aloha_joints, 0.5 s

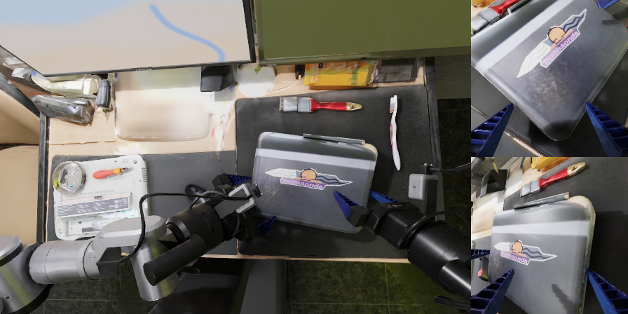R joints -26 -97 83 -96 -28 -29 -6, 265 -379 82, 51 48 -71, 0 -83 -55, 103. L joints -34 16 -69 -102 11 54 57, 249 -174 60, 31 -63 -71, -83 -54 12, 103. Camera 298 -205 710, 7 14 -99, 1 -99 -14
[-0.594, 0.272, -1.211, -1.789, 0.199, 0.947, 0.998, 1.00, -0.455, -1.689, 1.446, -1.682, -0.496, -0.509, -0.102, 1.00]

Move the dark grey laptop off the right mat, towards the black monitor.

[-0.597, 0.344, -1.187, -1.911, 0.246, 0.942, 1.004, 1.00, -0.476, -1.717, 1.408, -1.830, -0.530, -0.444, -0.135, 1.00]
